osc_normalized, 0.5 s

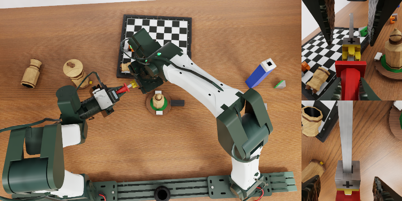R 349 61 124, 15 36 -92, -84 -45 -31, 55. L 321 122 107, 53 -81 -24, -84 -45 -31, 20. Camera 8 26 895, 33 0 -94, -5 -100 -1

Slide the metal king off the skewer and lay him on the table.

[0.012, 0.039, -0.073, 0.001, -0.005, 0.003, -0.20, 0.000, 0.000, 0.000, 0.000, 0.000, 0.000, 1.00]
